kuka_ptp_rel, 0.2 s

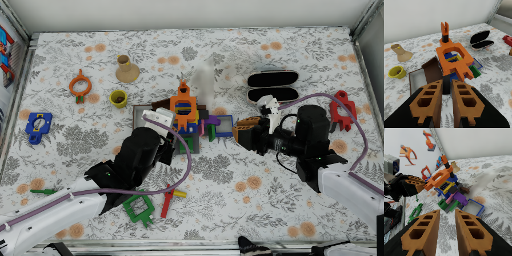R joints 11 82 32 22 -47 6, 324 -119 144, 45 83 -33, 70 -56 -44, 24. L joints -44 81 40 9 -18 -9, 326 65 143, 79 -33 -51, -39 -92 -1, 11. Camera 5 -2 845, 42 0 -91, -1 -100 -1

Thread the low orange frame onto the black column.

R: GRIP(23.7)
L: PTP_REL {A1 0.19, A2 0.89, A3 -0.99, A4 1.88, A5 0.20, A6 0.10}
L: GRIP(0.0)
